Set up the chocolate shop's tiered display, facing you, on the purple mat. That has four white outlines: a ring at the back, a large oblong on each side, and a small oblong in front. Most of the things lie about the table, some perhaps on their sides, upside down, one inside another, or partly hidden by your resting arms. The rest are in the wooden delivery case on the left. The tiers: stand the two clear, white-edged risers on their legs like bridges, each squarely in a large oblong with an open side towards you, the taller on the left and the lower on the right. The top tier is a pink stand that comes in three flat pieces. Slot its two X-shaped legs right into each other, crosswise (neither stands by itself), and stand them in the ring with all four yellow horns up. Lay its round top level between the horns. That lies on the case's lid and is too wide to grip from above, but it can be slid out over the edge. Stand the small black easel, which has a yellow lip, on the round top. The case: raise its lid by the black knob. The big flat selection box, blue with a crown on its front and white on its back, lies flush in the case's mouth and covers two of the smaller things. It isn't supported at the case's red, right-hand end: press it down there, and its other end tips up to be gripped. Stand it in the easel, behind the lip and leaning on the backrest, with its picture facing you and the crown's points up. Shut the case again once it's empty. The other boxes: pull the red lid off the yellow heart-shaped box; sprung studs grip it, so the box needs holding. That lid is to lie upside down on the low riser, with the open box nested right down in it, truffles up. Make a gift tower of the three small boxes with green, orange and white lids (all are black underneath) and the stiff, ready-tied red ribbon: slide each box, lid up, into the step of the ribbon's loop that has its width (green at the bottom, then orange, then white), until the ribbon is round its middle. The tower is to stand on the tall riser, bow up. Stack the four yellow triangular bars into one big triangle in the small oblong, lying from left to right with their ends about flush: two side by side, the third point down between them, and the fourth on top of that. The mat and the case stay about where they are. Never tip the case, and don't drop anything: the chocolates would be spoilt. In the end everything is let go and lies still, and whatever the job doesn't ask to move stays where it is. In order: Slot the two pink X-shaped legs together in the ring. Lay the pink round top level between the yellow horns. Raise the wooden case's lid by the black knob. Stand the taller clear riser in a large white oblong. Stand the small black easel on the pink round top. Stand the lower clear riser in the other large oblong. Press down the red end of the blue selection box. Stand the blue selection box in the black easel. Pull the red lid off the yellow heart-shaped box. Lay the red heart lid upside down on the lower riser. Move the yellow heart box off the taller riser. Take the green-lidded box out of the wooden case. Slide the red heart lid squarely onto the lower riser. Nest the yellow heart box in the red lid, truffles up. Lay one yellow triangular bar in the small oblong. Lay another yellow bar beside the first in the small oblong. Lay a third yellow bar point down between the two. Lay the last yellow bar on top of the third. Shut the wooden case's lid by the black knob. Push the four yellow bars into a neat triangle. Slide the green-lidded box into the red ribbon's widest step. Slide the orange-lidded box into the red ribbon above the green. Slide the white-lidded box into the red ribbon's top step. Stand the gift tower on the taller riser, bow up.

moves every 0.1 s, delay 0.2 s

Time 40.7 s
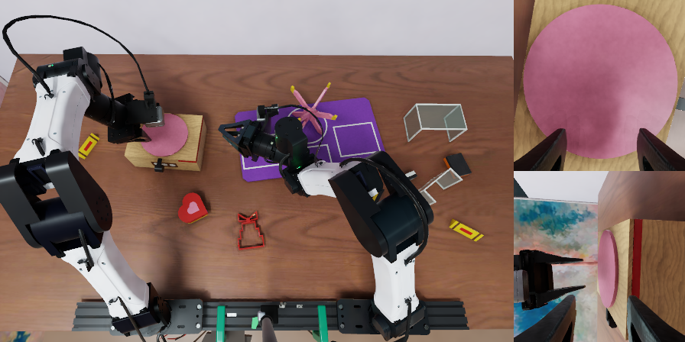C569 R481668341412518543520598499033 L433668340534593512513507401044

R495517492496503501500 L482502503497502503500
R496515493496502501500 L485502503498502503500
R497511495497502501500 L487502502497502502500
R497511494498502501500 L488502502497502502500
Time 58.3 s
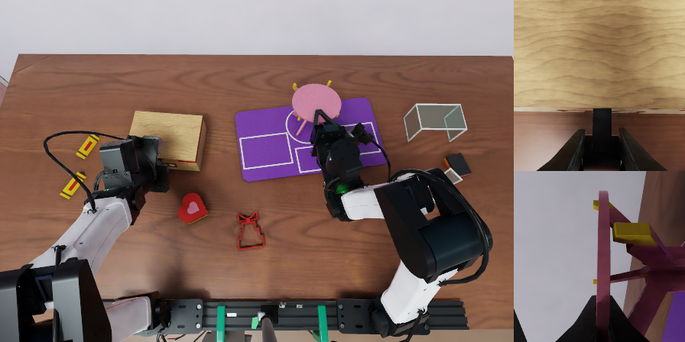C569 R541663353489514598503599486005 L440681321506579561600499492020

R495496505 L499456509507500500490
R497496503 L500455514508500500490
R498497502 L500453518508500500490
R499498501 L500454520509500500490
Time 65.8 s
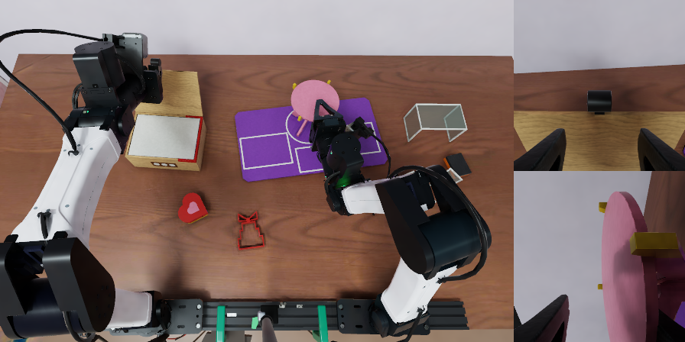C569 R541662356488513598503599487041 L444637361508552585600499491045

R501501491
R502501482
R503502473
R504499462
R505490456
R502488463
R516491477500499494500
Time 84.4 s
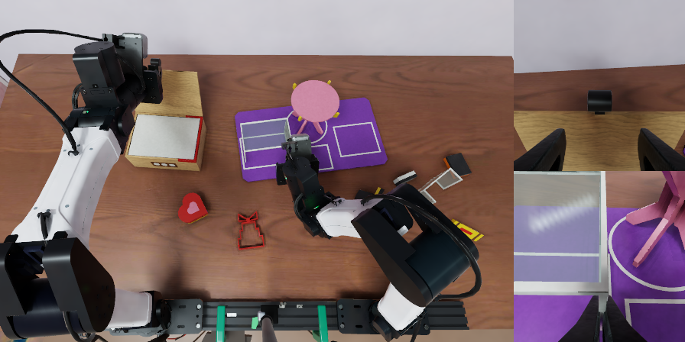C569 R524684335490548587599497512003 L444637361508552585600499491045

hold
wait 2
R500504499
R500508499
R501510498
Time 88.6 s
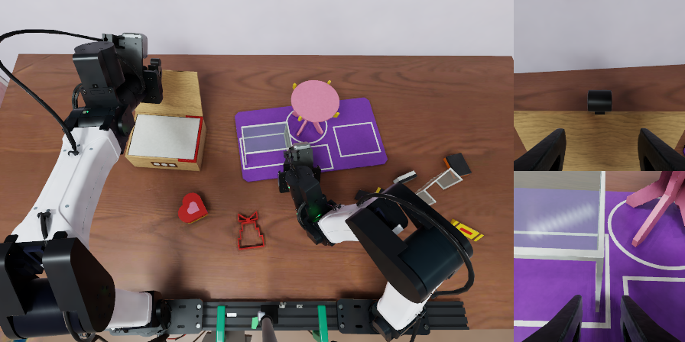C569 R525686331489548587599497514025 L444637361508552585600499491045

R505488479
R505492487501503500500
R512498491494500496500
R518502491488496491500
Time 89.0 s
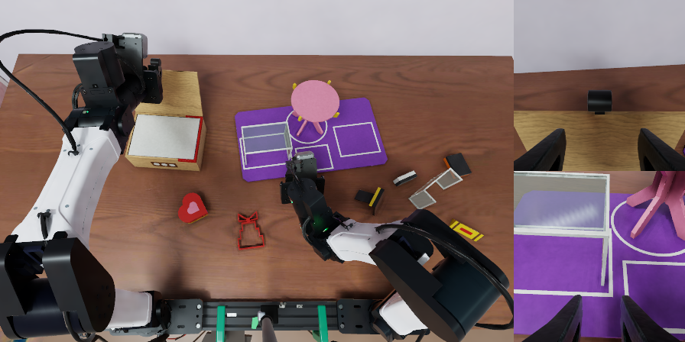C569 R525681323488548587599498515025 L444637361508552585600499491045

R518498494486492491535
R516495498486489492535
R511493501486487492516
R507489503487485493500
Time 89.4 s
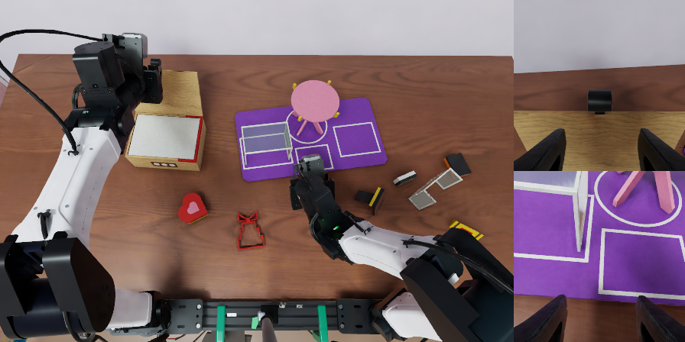C569 R533684318492563577598490518052 L444637361508552585600499491045

R506488503487485493500
R508490503487485492500
R508490504487485492500
R510490504487484492500
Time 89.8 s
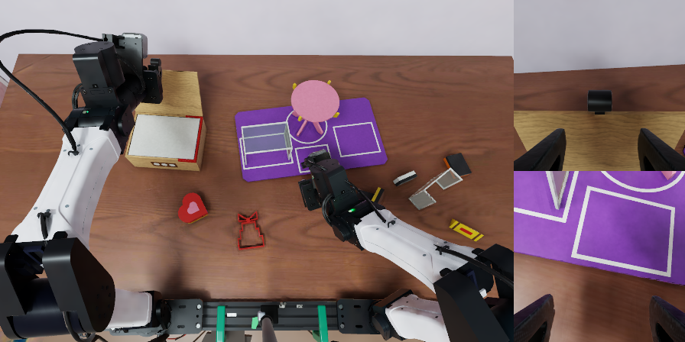C569 R540685315493579560594485531059 L444637361508552585600499491045

R511491504487484492500
R512494503486484491500
R513498501485485491500
R514500501485485490500
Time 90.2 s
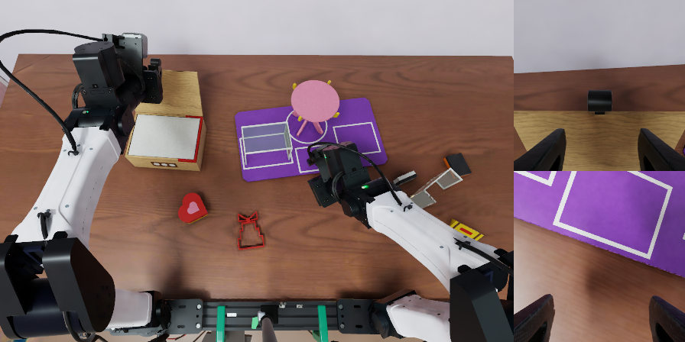C569 R546684314496590543588482545059 L444637361508552585600499491045

R515500501485485490500
R516500502484485490500
R517500502484485490500
R518501502484486490500
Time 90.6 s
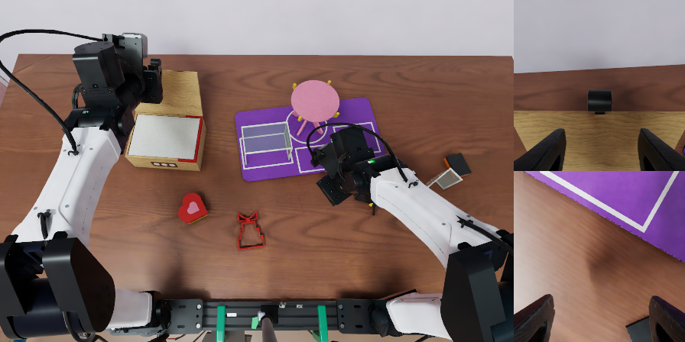C569 R552684311502597524579484559059 L444637361508552585600499491045

R519501502484486489500
R521501502484486489500
R523501502484486488500
R524501501484486488500
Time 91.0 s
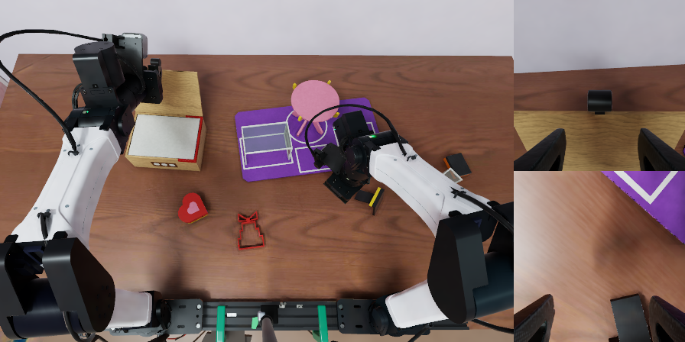C569 R557684309509599504569491571059 L444637361508552585600499491045

R523501501485487488500
R521501501486488489500
R519501502489490490500
R514504503493493493500
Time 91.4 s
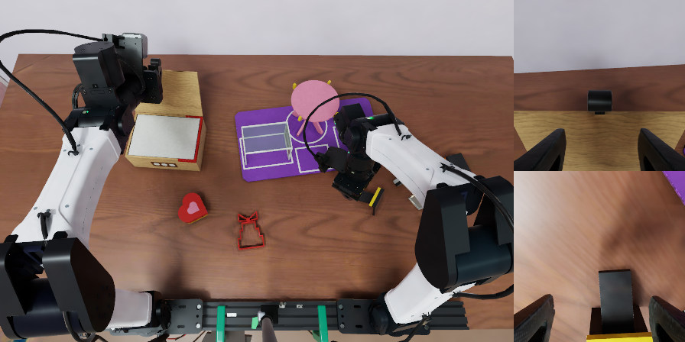C569 R564684308521597487559498580059 L444637361508552585600499491045

R510507503497495496500
R508508502498497497500
R507510500498498498500
R507512498497499498500
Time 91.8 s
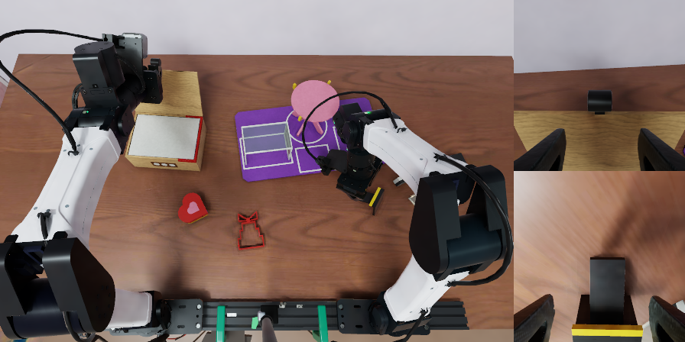C569 R567685308527595482554500584059 L444637361508552585600499491045

R507512495496499498500
R506511493495499498500
R506509493496499498500
R505508494496499498500
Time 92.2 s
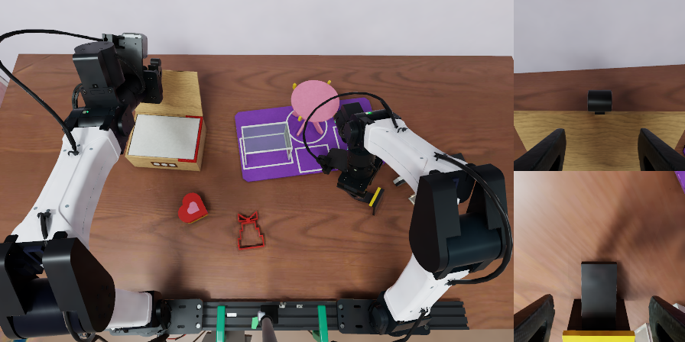C569 R568686309527595484554499584059 L444637361508552585600499491045

R505508494496499498500
R505507494496499498500
R504506495496499498500
R503504497
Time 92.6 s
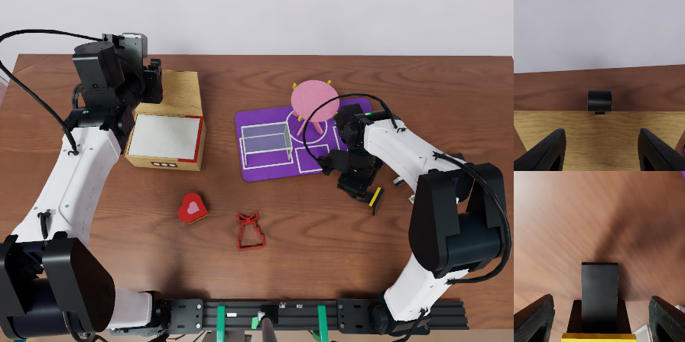C569 R568687308527595483553500585059 L444637361508552585600499491045

R501502499
hold
hold
hold
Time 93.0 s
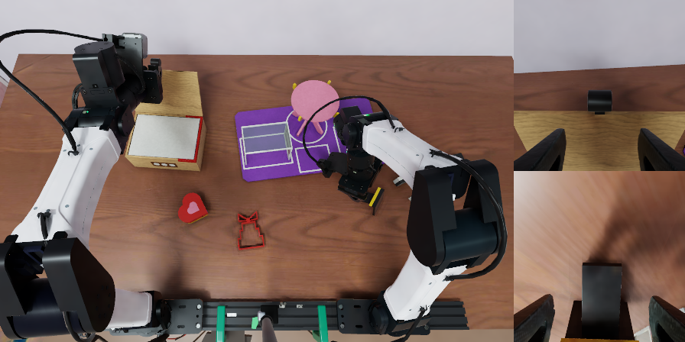C569 R569688307529594481553501585059 L444637361508552585600499491045

R502505499501501500500
R504510498
R504508497
R504508497
R503509498500501500500
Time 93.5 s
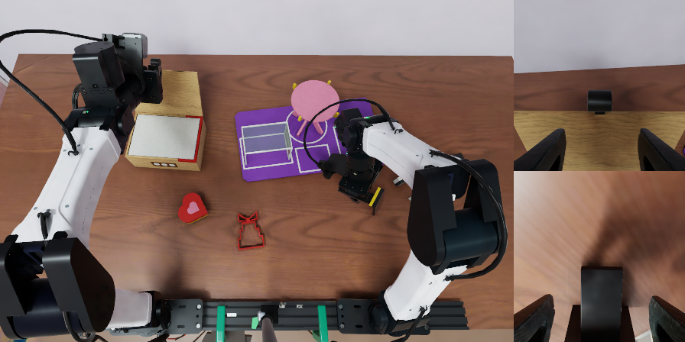C569 R570690307529594481553501585059 L444637361508552585600499491045

R503510497
R502507497
R502506498
R502506498
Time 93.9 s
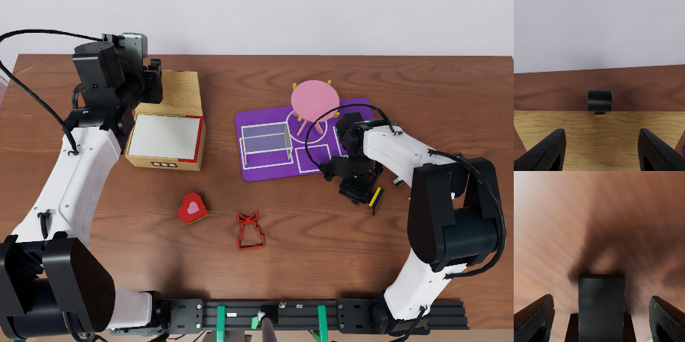C569 R571693306529594481554501584059 L444637361508552585600499491045

R503508498
R503508497
R502505498
R501502499
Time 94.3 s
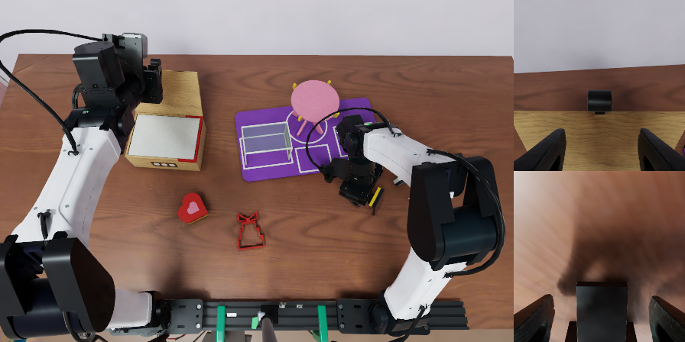C569 R571695306529594481554500584059 L444637361508552585600499491045

hold
hold
R500500500500501500460
R500500500500501500460
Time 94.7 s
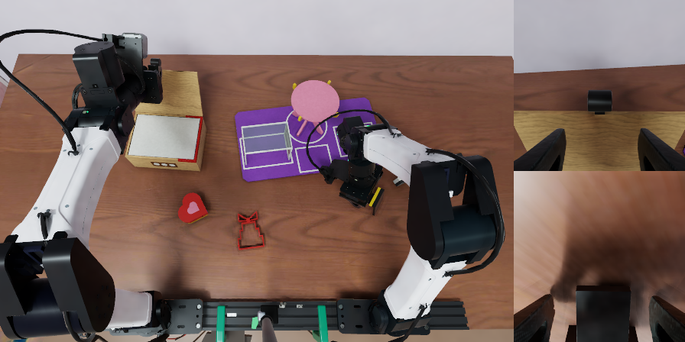C569 R572696305529594481554501584059 L444637361508552585600499491045

R500500500500501500462
R500500501500501500472
R500500501500501500472
R500500501500501500472
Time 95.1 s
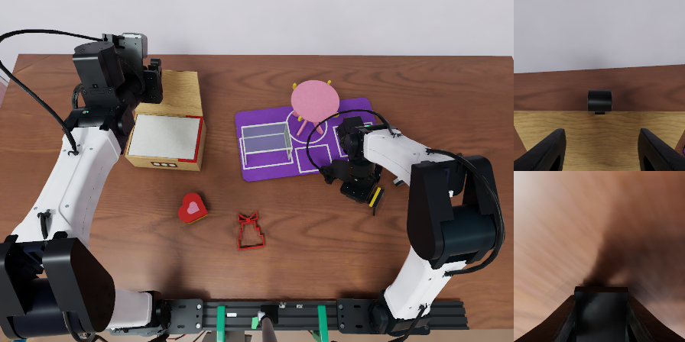C569 R572696305529594481554501584029 L444637361508552585600499491045

R499485501
R499470501
R499472505
R498478513507500501490
R498483512507500501490
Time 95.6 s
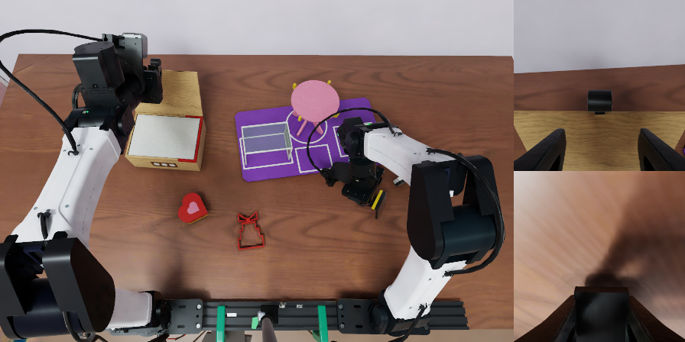C569 R572694303529592476554505584029 L444637361508552585600499491045

R498484510506500501490
R498485509506500501490
R498485509506500501490
R498487508505500501490
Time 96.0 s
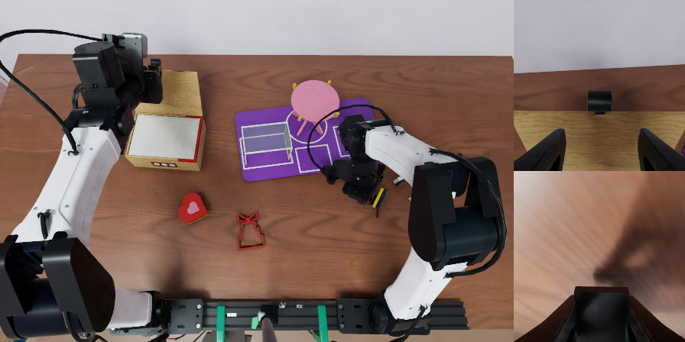C569 R572692304529593477554504584029 L444637361508552585600499491045

R498492505
R499497501
hold
hold
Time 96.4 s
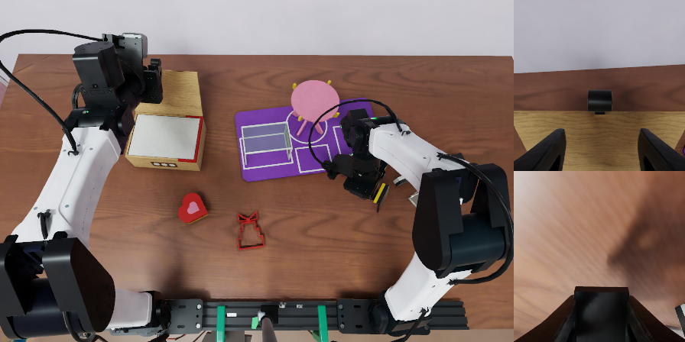C569 R572689306529594481554500584029 L444637361508552585600499491045

hold
R494488509507502505490
R489475517514505509490
R484465524519507513490
R482462528521508515490
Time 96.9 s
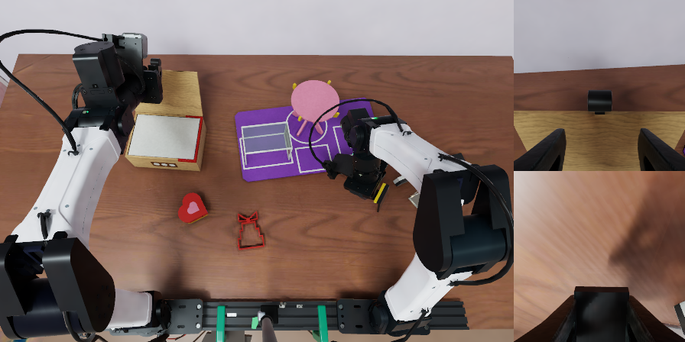C569 R572687307527595483555499584029 L444637361508552585600499491045

R481464527521508515490
R481466526520508516490
R481465526520508516490
R481464527520508516490
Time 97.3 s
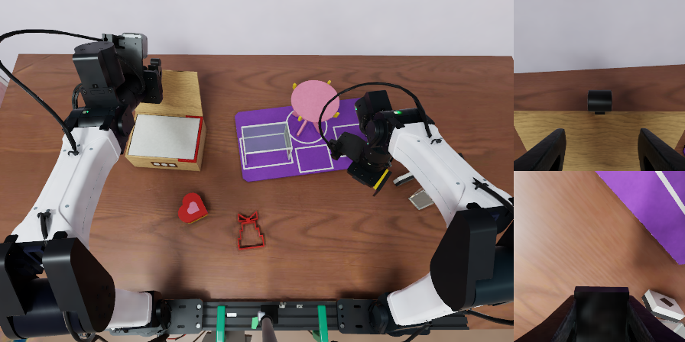C569 R567674315515599505561487578029 L444637361508552585600499491045

R480463527521508516490
R480463526521507517490
R481462525520507517490
R481463524519507517490
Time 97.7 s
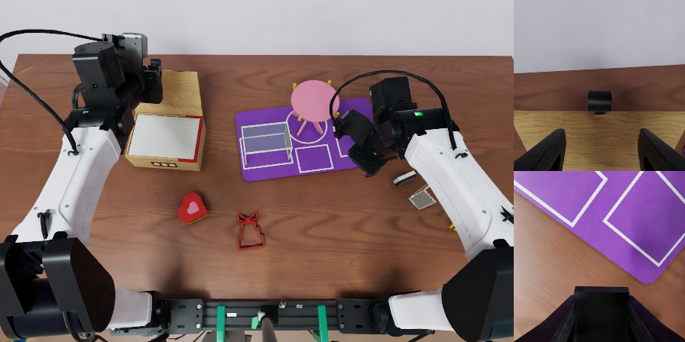C569 R562662324502596528569478569029 L444637361508552585600499491045

R481467525519508517490
R481470525519508517490
R481479522518507517490
R481491518516507517490
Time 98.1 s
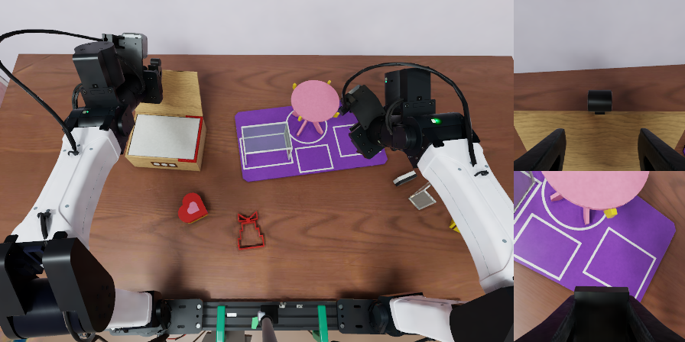C569 R558648333491584553578473557029 L444637361508552585600499491045

R481506515513506516490
R479513514512505516490
R479515514513505516490
R480515514513506516490
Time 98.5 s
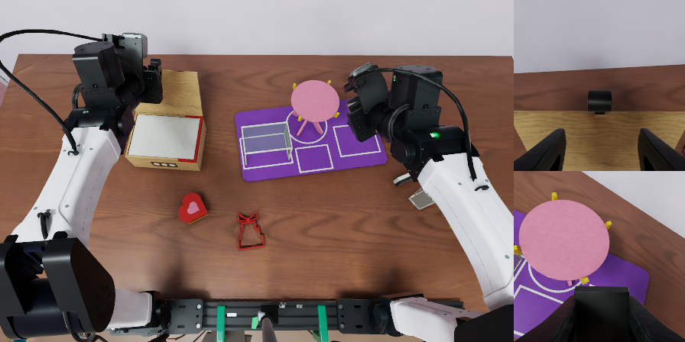C569 R553640344484565575586472542029 L444637361508552585600499491045

R481516513512506516490
R483520515511507515490
R485527517510507515490
R487533517509508514490
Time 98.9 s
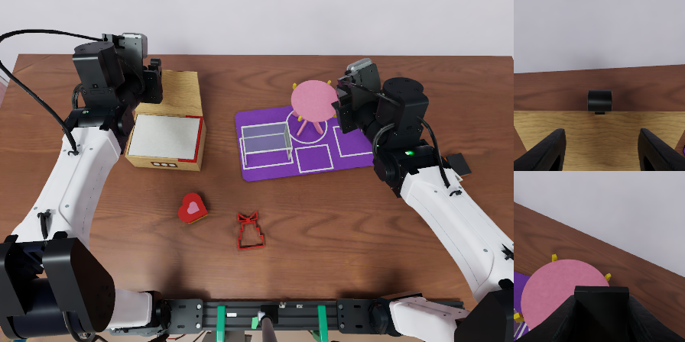C569 R547635351478539589592478532029 L444637361508552585600499491045

R487534517509508514490
R487532517509508514490
R489531517508508513490
R491532516507508512490
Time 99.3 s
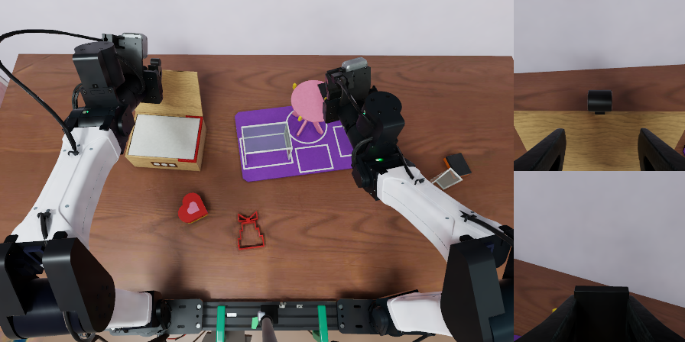C569 R542634359479513597597487522029 L444637361508552585600499491045

R494530511504507509490
R497532506499505505490
R498527503498503503490
R498525501498502501490
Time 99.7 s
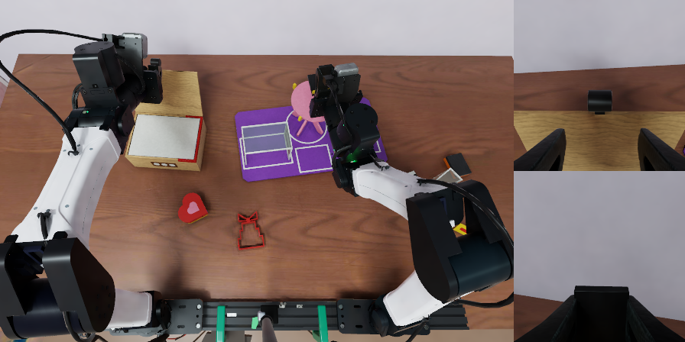C569 R539638364485499599599496515029 L444637361508552585600499491045

R497526500497501500490
R497526499496500500490
R497526498496500500490
R496527498497500500490
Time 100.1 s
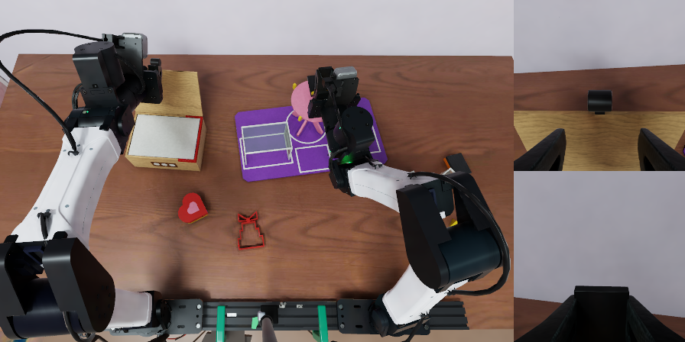C569 R539641365487497599599498513029 L444637361508552585600499491045

R496529498496500500490
R497530498495500499490
R497526497495499499490
R497523496496499499490
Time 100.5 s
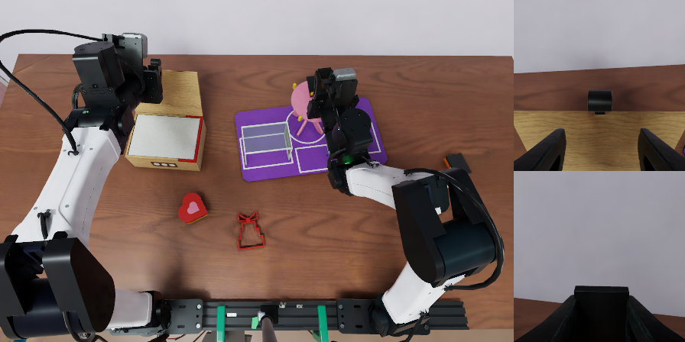C569 R539642365487497599599498513029 L444637361508552585600499491045

R497522496496500499490
R497522496496500499490
R497523496496499499490
R497520497496499499490
R498513498
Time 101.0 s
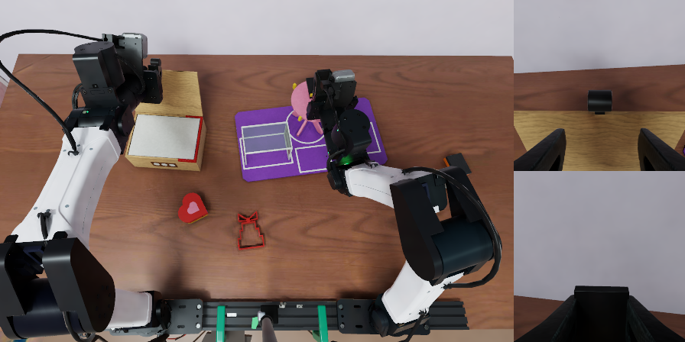C569 R539644365487498599599498513029 L444637361508552585600499491045

R498504499
hold
hold
hold
